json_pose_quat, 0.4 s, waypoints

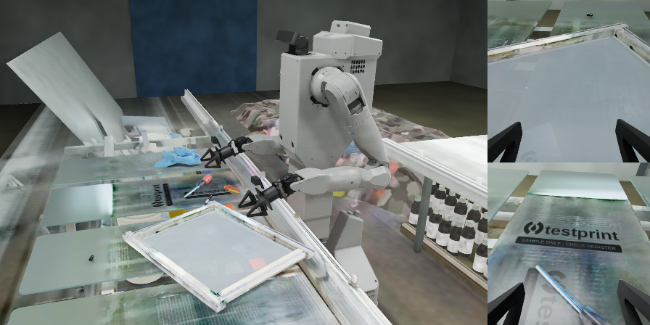R 458 -253 148, 94 -3 -35, -1 -100 5, 80. L 444 279 132, 92 4 -38, 4 -100 -2, 81. Camera 977 1693 880, -33 -88 -34, -94 35 0
{"right": {"position": [0.458, -0.253, 0.148], "rotation": [0.023, 0.822, 0.010, 0.569], "gripper": 0.080}, "left": {"position": [0.444, 0.279, 0.132], "rotation": [0.020, -0.831, -0.010, -0.555], "gripper": 0.081}}

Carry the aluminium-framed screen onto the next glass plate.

{"right": {"position": [0.571, -0.135, 0.121], "rotation": [-0.010, 0.859, 0.072, 0.507], "gripper": 0.081}, "left": {"position": [0.378, 0.420, 0.089], "rotation": [0.056, -0.889, -0.125, -0.436], "gripper": 0.080}}
